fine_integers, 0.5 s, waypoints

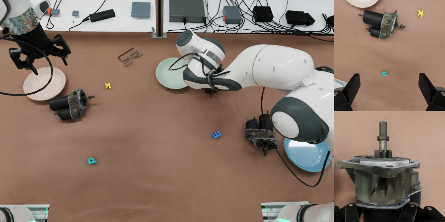R 646 -255 56, 15 -48 -87, -9 -88 47, 63. L 448 338 374, -1 0 -100, 41 -91 -1, 88. Camera -2 -4 951, 46 -3 -89, -1 -100 3
64613,-25516,5574,26334,-696,2259,6265,44759,33841,37366,-30644,-6653,75,8807

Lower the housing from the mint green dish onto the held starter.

65977,-23240,3694,27233,-1342,1543,2310,44790,33893,37390,-30714,-6556,79,8820
